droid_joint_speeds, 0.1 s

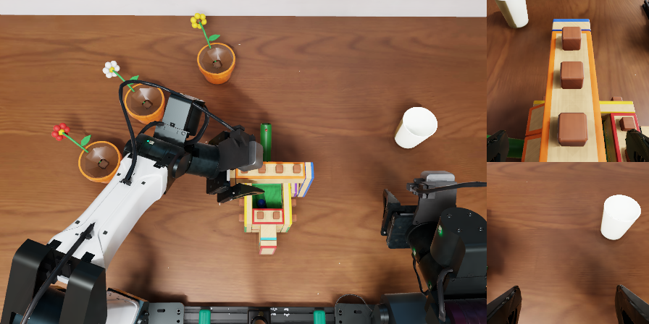R joints 5 25 37 -47 2 2, 207 -245 224, 81 1 -58, 2 -100 0, 61. L joints -21 88 56 -30 54 54, 267 7 177, 0 -85 -53, -100 0 1, 75. Camera 24 31 901, 34 0 -94, 0 -100 0

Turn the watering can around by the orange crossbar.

[0.00, 0.00, 0.00, 0.00, 0.00, 0.00, 0.32, -0.01, -0.05, -0.04, 0.05, -0.02, -0.04, 0.16]
